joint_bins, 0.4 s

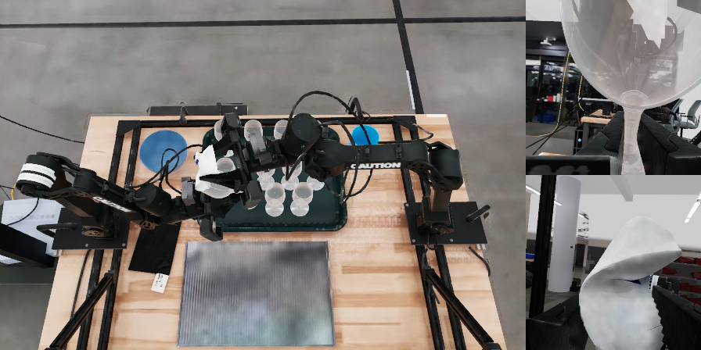R joints -5 109 95 31 -23 0, -11 120 457, -30 92 26, 95 28 11, 38. L joints -5 87 25 85 -11 0, -4 62 311, 10 -93 37, -99 -8 7, 8. Camera -302 4 1047, 42 1 -91, -1 -100 -1

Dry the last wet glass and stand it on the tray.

128 128 128 128 128 128 112 169 130 132 128 223 132 0
